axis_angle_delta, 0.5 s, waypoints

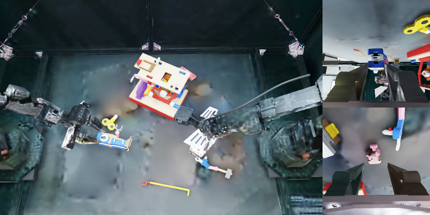R 21 -152 56, 13 24 -96, -85 53 1, 45. L 26 163 93, -22 -81 -54, 97 -25 -1, 30. Camera -313 -21 961, 45 -1 -89, -1 -100 1

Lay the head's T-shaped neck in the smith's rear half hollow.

right position: 0.2 -0.2 -0.5; rotation: -0.96 -0.15 -0.22 0.6; gripper: 4.6
left position: 0.0 0.0 0.0; rotation: 0.97 0.22 0.13 0.1; gripper: 0.0
